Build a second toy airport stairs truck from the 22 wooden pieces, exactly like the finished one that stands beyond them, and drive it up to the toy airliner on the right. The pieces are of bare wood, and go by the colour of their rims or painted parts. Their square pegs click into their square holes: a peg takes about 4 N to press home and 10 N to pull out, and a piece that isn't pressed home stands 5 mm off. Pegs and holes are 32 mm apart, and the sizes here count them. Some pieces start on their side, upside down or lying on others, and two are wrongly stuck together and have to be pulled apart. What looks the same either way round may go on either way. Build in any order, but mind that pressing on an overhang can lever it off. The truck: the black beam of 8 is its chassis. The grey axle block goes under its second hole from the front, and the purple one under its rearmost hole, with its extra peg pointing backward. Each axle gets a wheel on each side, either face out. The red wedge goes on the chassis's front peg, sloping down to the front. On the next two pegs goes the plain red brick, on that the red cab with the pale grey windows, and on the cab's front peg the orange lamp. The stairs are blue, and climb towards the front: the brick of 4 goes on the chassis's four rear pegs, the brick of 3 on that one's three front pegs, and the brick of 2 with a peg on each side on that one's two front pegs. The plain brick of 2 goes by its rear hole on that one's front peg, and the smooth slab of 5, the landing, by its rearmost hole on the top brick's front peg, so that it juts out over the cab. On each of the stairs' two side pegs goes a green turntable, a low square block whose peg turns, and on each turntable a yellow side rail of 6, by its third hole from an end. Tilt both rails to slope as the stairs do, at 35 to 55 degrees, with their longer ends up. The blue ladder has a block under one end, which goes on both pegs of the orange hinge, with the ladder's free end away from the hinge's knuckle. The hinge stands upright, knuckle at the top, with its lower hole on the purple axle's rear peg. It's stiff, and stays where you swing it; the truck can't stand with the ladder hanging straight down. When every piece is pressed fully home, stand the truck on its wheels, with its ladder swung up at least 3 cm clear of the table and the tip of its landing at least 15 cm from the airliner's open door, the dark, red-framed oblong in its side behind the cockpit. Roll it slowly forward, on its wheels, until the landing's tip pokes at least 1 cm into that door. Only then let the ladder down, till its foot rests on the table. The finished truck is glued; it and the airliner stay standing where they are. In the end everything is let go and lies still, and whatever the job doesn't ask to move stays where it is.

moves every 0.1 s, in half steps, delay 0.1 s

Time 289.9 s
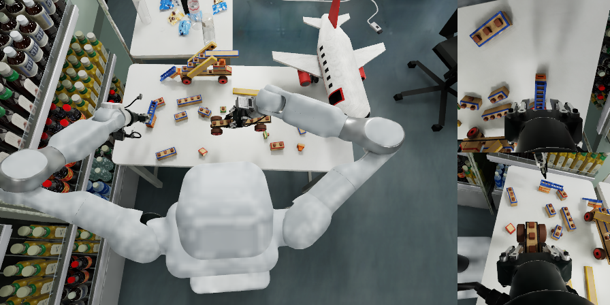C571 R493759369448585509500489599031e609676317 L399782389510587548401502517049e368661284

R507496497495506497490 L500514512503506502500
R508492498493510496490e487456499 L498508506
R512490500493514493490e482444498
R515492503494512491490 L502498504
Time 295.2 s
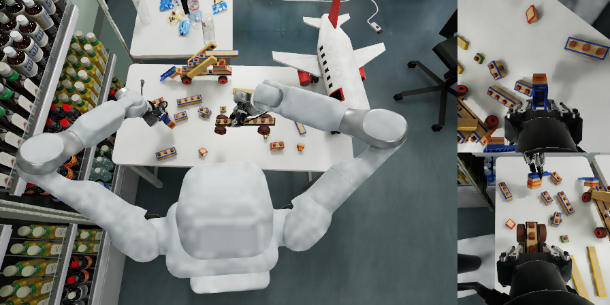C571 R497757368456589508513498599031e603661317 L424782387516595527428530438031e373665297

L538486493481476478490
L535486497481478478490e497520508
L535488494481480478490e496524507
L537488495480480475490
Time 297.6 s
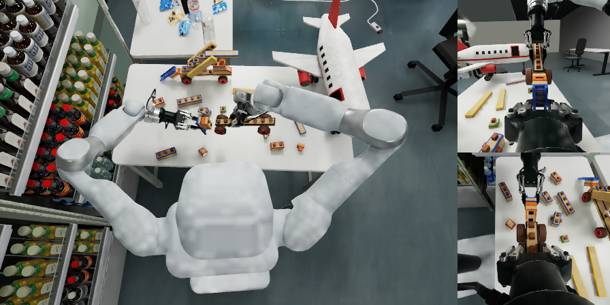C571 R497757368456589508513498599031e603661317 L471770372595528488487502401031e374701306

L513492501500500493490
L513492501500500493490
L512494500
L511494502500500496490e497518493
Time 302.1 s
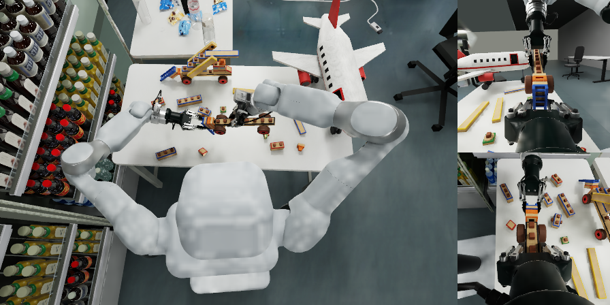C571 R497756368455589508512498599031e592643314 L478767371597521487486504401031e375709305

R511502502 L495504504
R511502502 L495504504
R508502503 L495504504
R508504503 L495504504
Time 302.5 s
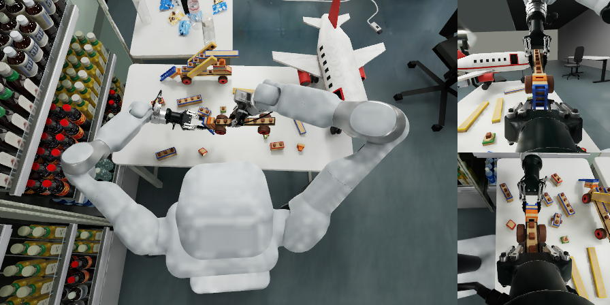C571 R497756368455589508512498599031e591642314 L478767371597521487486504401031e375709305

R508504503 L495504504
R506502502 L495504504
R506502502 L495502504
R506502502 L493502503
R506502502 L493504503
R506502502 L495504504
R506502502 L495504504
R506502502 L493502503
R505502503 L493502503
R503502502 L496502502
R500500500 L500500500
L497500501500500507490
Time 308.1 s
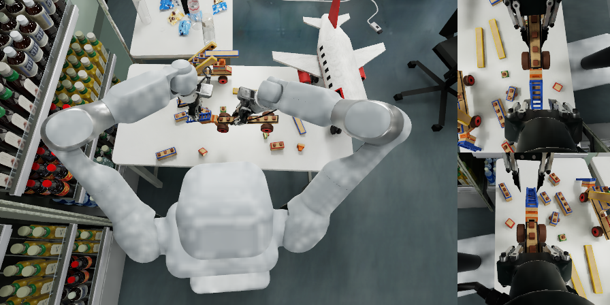C571 R499757371455589508513498599031e585637313 L467749372505600503485503401041e400644310

R462550523499490513490 L493500503
R457552527498484525490 Le524474492
R474542519495490518490 Le532464487
R475540520498490518490e511566538 L495496504
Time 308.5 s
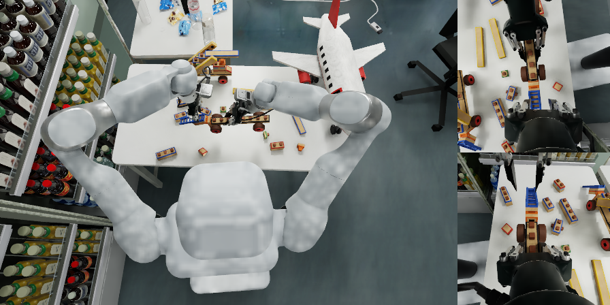C571 R492767374445584502505501600031e582648324 L467749372504600503485504401041e402641309

R462542523500482526490e510582544
R473540516497488519490
R474542522500492514490 Le533468490
R464542522503488518490 Le536466488
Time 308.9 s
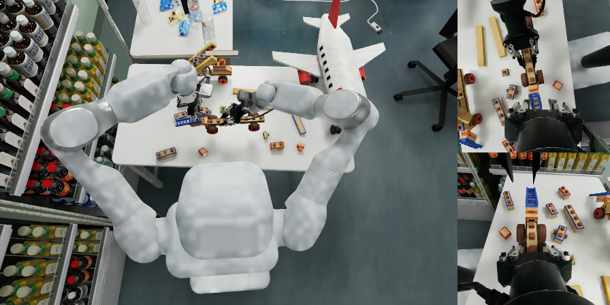C571 R485774378434575496495501600031e582660331 L467749372505600503485503401041e405639308

R471548515500490514490 L495498504
R484542514500496507490
R485534509e495538516
R490530505e498532511 Le524480492
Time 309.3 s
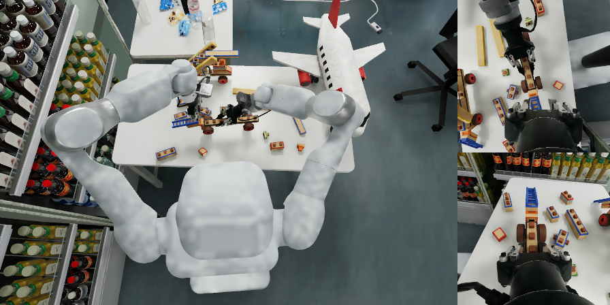C571 R481783380430571493490500600031e580669336 L466748372504600503485504401041e408636307

R492522505 Le527478491
R494518506 L497498501
R492514505
R493512503
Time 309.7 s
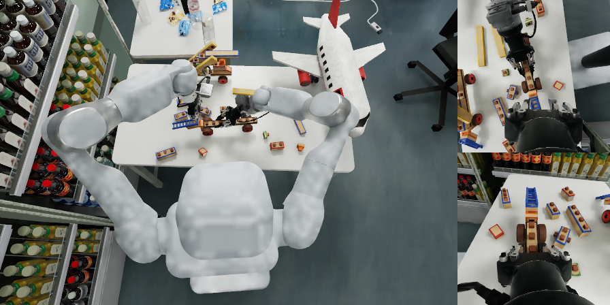C571 R480788381430571493490501600031e579674337 L466748372504600503485504401041e410633306

R493512503
R493512503 Le517488496
R493510503 Le517488496
R494504501
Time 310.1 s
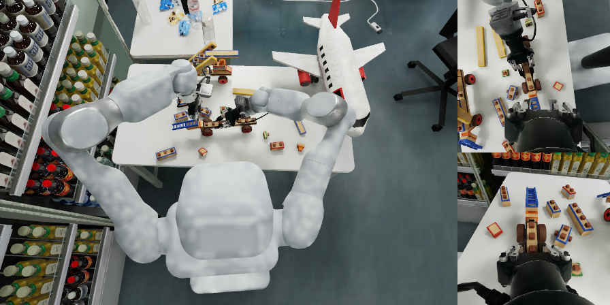C571 R480791381430571493490501600031e578675338 L467748372505600503485504401041e411632305

R494500501
R496498500
R496496500
R497496501
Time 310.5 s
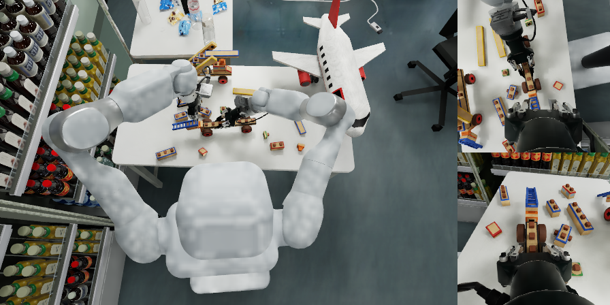C571 R480791381430571493490500600031e577676339 L467748372504600503485504401041e412632305

R497496501
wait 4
R499504502501500498490
R497508501
R500512500
R503514499
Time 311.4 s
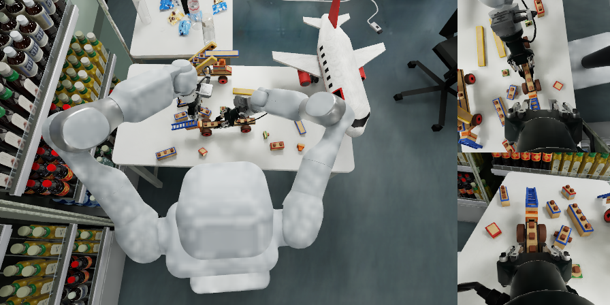C571 R479792381430571493490500599031e577676339 L467748372504600503485504401041e412632305

R503516499
R503518499
R503516499
R503514499
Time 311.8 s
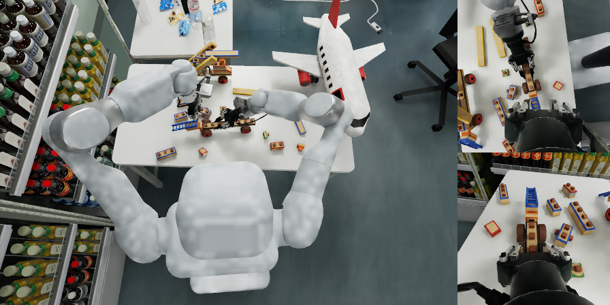C571 R479794381430571493490500599031e576677339 L467748372504600503485504401041e412632305

R502510501
R503508499
R503504499
R503504499
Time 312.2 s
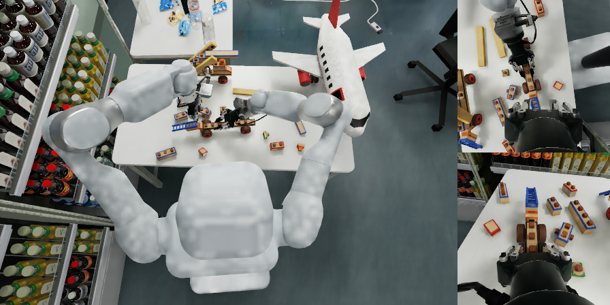C571 R479795381430571493490500599031e576678339 L467748372504600503485504401041e412632305

R503504499
R503504499
R503504499
R503504499
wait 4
R500502500501502498514
R500502500501502498511
R501502498500500500510
R498496499
hold
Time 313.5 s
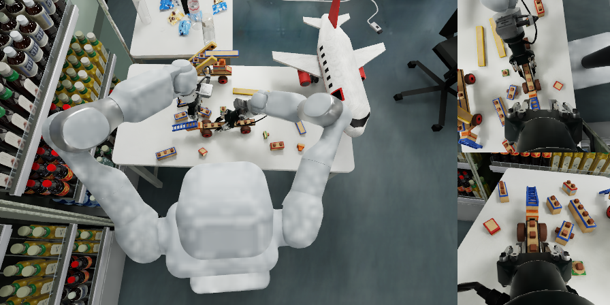C571 R479795381430571494490500600041e577678339 L467748372504600503485504401041e412632305

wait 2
R509488501
R518480502
R534466503
R547456501
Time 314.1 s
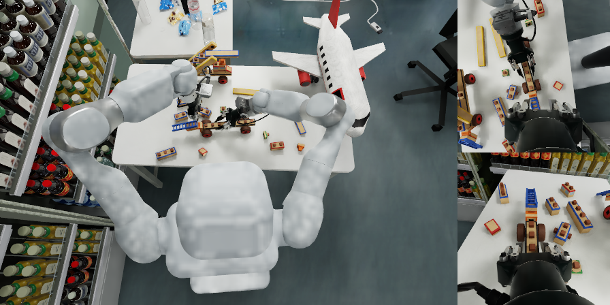C571 R482791382430571494490499600042e580674337 L467748372504600503485504401041e412632305

R560448488501500491506
R566446471503500485506
R560454458501498487500e554450454
R557466456499498487500e554464454
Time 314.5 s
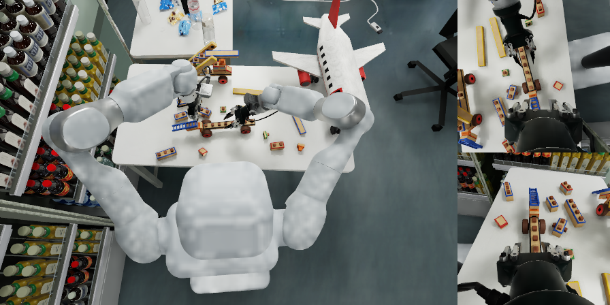C571 R494782379435576495491499600047e586666331 L467748372504600503485504401041e412632305

R550470456500500488500
R554476464502500489500
R565488466500500488500
R567492469499500487500
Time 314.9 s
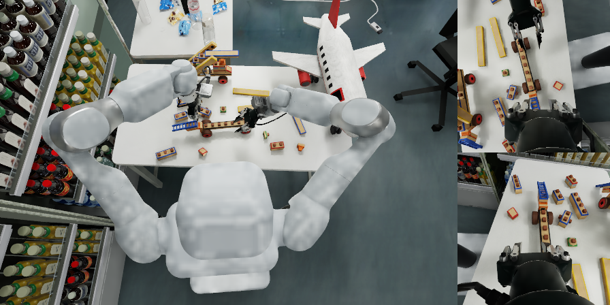C571 R505777372442581496490499600047e596659322 L467748372504600503485504401041e412632305

R567494474499500487500
R570498476501500487500e539494461
R572500477501500487500e541500458
R566500478499500490500
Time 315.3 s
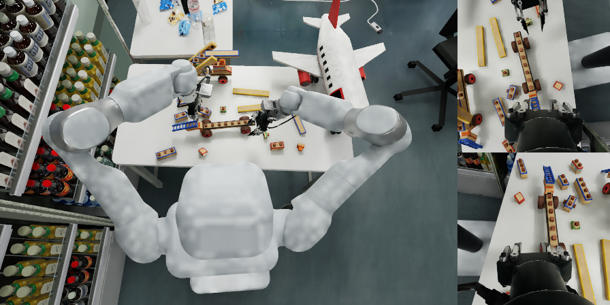C571 R522776367451587496490499599047e603656314 L467748372504600503485504401041e412632305

R568502482500500488500
R572504484500500488500
R570504483500500488500
R572508484501500487500
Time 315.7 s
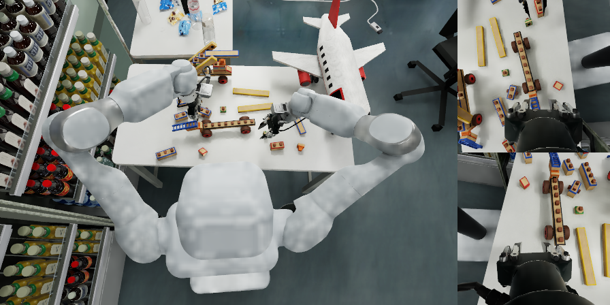C571 R536777364458591497489499599047e608655307 L467748372504600503485504401041e412632305

R570508483499500487500e530508465
R570510483499500487500e532512466
R564510486502500489500
R556508486501500491500
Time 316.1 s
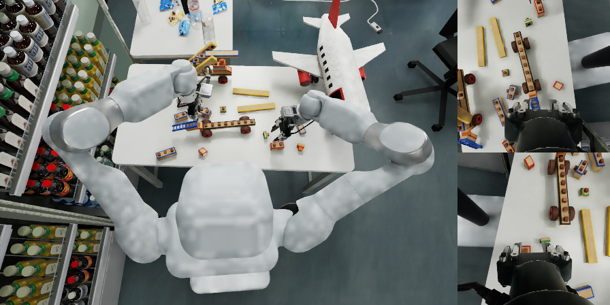C571 R550779361467594497489499599047e613656301 L467748372504600503485504401041e412632305

R542508487500500493500
R527516491499500494500
R515524491500500496500
R514526493
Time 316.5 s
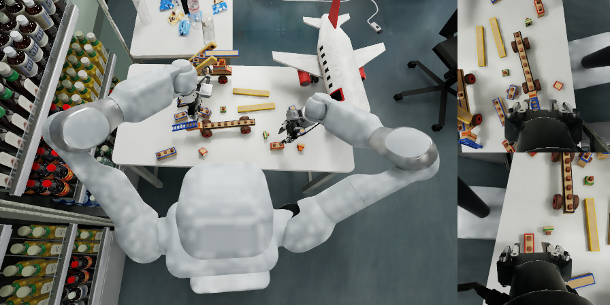C571 R556781360471596498489499599047e615656298 L467748372504600503485504401041e412632305

R508522491498500496500
R507518493
R507516497e502508504
R508514498499500497500
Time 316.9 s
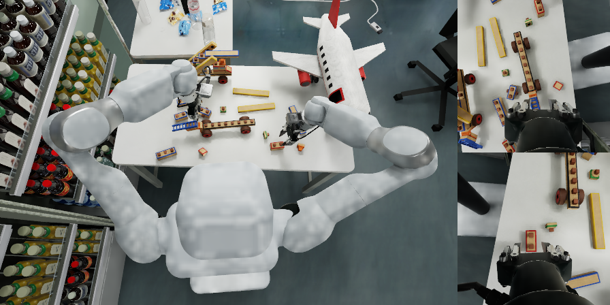C571 R558785359473596497488500599047e614657299 L467748372504600503485504401041e412632305

R508514498
R506512499
R506508499
R503504499
